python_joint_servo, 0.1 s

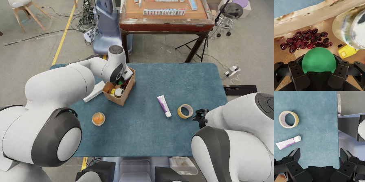R joints 0 -40 -1 -154 1 113 45, 323 -250 299, -4 2 -100, -100 2 4, 85. L joints 2 35 -12 -103 15 136 63, 649 155 83, 1 5 -100, -80 59 2, 53. Camera 246 3 852, 40 4 -92, 9 -100 0
right.servo_j([-0.004, -0.691, -0.014, -2.694, 0.018, 1.964, 0.789])
right.gripper.move(0.085)
left.servo_j([0.032, 0.602, -0.212, -1.797, 0.256, 2.382, 1.097])
left.gripper.move(0.053)

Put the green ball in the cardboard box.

left.servo_j([-0.004, 0.621, -0.176, -1.804, 0.308, 2.408, 1.042])
left.gripper.move(0.013)
